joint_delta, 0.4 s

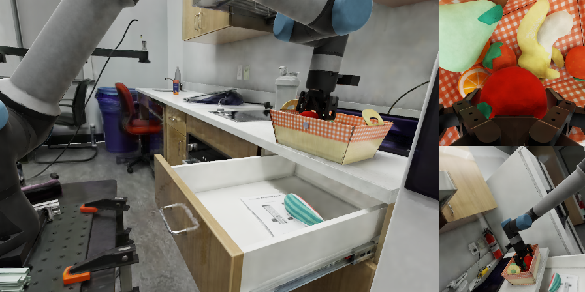R joints -186 -55 69 -100 -89 3, 716 61 260, -8 3 -100, -16 -99 -2, 85. Camera 223 -466 388, 37 89 -27, 93 -37 5

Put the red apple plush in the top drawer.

R500502497507500500459
